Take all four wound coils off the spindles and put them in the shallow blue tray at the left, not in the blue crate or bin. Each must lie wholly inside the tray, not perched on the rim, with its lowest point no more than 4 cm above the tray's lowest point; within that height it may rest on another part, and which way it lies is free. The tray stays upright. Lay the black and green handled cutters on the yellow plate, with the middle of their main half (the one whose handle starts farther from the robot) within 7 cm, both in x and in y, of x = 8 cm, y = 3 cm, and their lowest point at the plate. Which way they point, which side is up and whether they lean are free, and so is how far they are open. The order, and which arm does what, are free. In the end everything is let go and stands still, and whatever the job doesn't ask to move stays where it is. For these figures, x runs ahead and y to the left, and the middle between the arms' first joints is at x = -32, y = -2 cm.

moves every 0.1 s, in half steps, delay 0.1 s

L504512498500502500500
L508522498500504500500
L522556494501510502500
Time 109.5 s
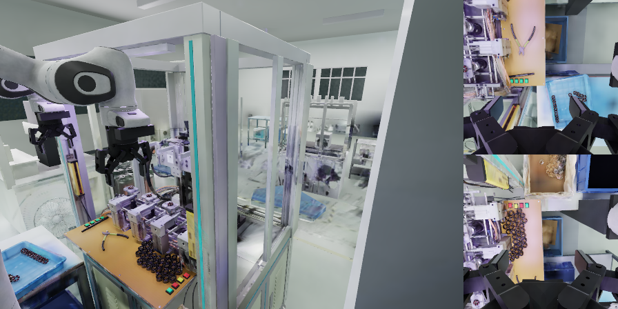C517 R426565393498600501442499418085e360482294 L322564463500600504444503417085e256482363

L533590491501516502500
L549634486500526504500
L559666484498530505500
L565686483496534506500
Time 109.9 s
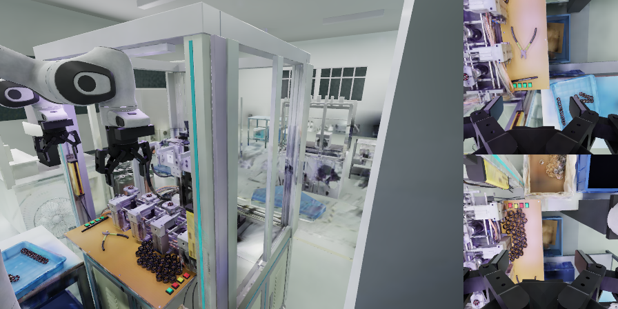C517 R426565393498600501442499418085e360482294 L327574463501600506438505421085e258480366

L567692482496536506500
L567694482496536506500
L568692484497536508500
L566692485497536508500
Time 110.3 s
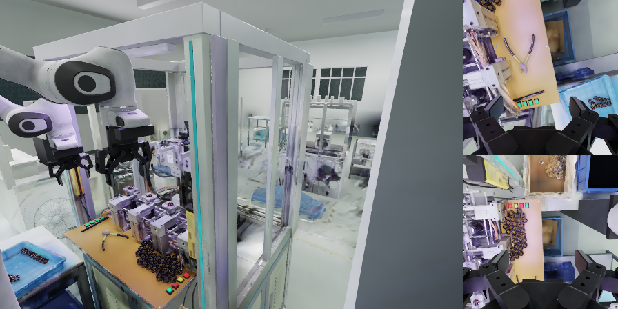C517 R426565393498600501442499418085e360482294 L337599460500600507427505432085e269475382

L566694485497538508500
L568696486495536509500
L571696487495534509500
L565692494496526506500
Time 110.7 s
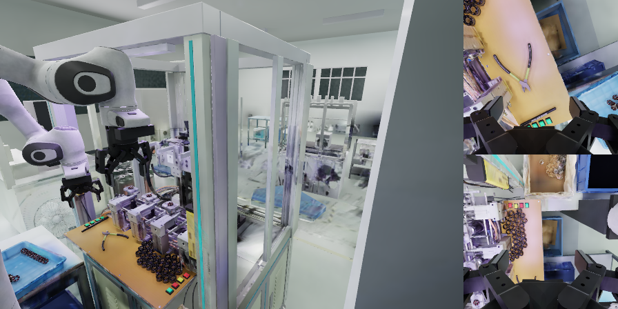C517 R426565393498600501442499418085e360482294 L345625457498600508415503448085e289476405

L559690499495520504500
L538682506497512504500
L523670511497506504500
L511640515
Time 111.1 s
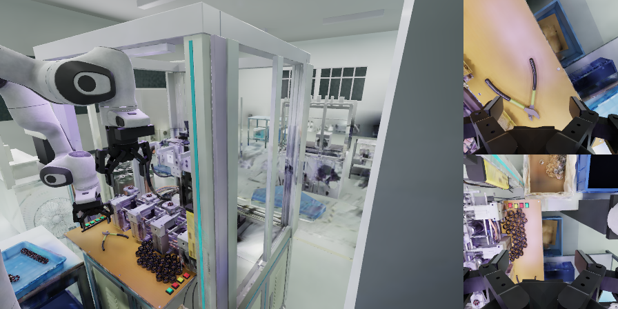C517 R426565393498600501442499418085e360482294 L352649456498600506409501458085e311489425

L507614515
L504580514
L503556512
L503536507
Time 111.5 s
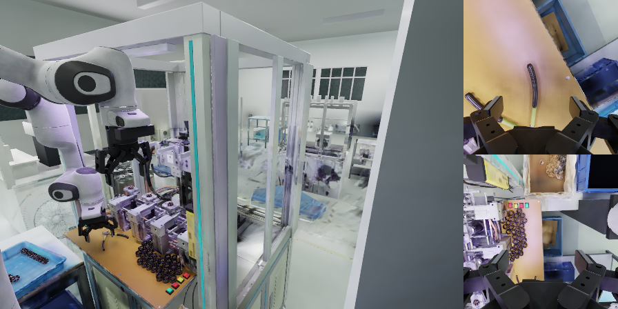C517 R426565393498600501442499418085e360482294 L353665457497600505409499458085e324502431

L503526505
L502518504
L502516504
L501514502
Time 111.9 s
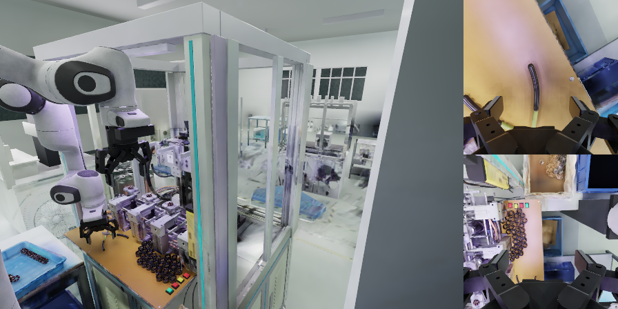C517 R426565393498600501442499418085e360482294 L353667457497600506409499459085e326504432

L501514502
L500514500
L500514500
L500514500
L500512500
L501508502
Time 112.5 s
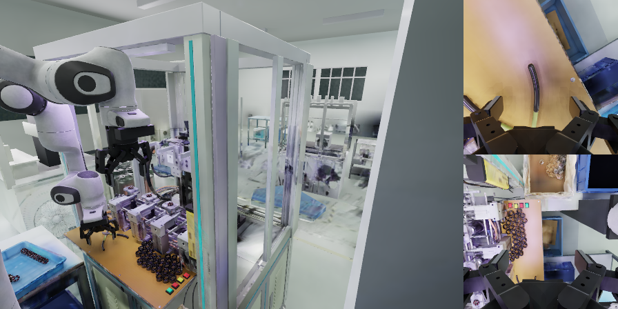C517 R426565393498600501442499418085e360482294 L353668457497600506409500458085e327505432

hold
hold
L500496500
L500494500
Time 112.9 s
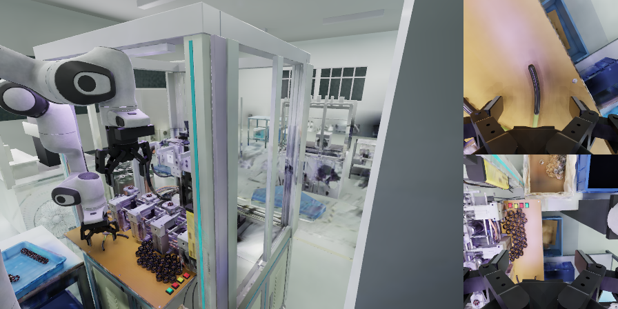C517 R426565393498600501442499418085e360482294 L353670458497600506409500458085e328507432

L499496498
L499496498
L499496498
L499496498
L499496498
L499496498
L499494498500500500460
L499492498500500500460
L499492498500500500460
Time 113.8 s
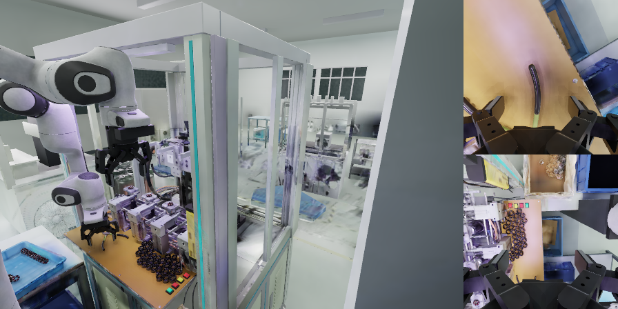C517 R426565393498600501442499418085e360482294 L353670458497600506409500458075e328507432

L499492498500500500460
L499492498500500500460
L499492498500500500460
L499492498500500500474
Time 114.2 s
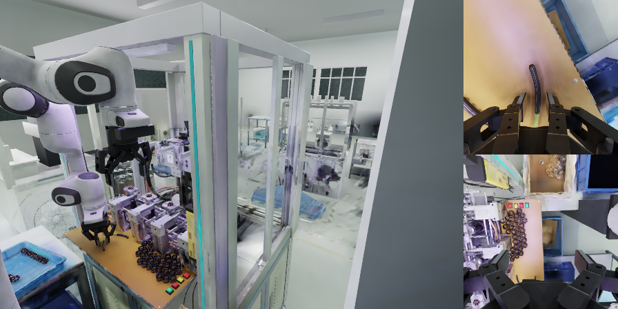C517 R426565393498600501442499418085e360482294 L353670458497600506409500458019e328507432

L496494497500500500488
L496494497500500500491
L496496497500500500491
L496496497500500500491
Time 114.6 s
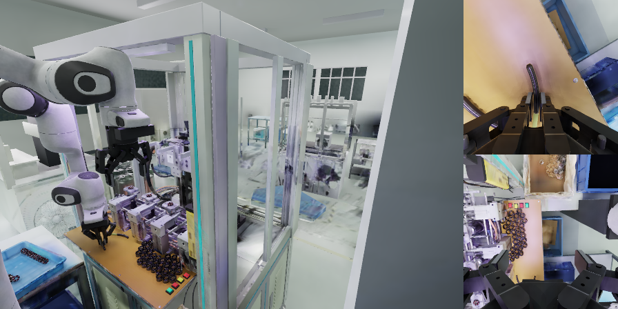C517 R426565393498600501442499418085e360482294 L353669458497600506409500458009e328506432

L497496499
L498484501
L500470500
L499460503
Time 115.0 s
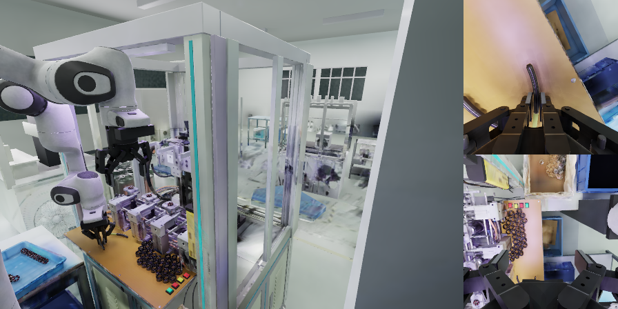C517 R426565393498600501442499418085e360482294 L353668457497600506409500458009e327505432

L498452501
L496462500
L496476500
L496490500
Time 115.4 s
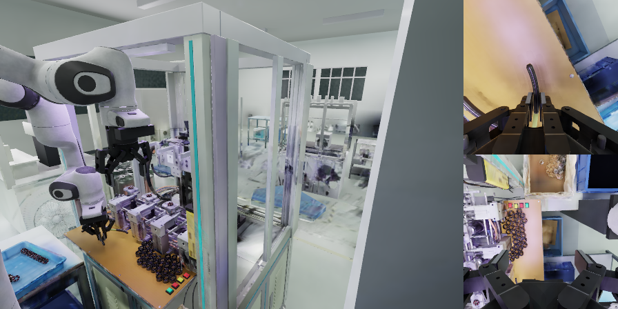C517 R426565393498600501442499418085e360482294 L354662458498600507409501458009e324501430

L494500501
L496504500
L496504500
L498504501
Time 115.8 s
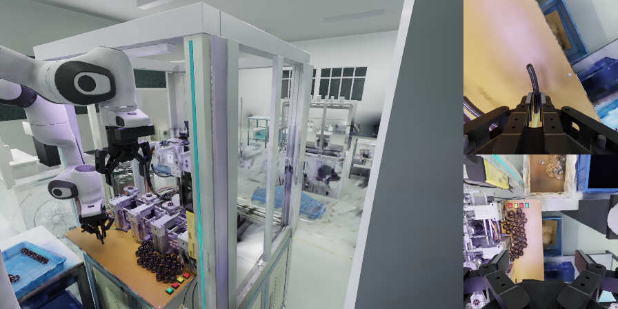C517 R426565393498600501442499418085e360482294 L353661457498600507410501457009e322499430

L500502504
L503502505
L503502505
L504502505
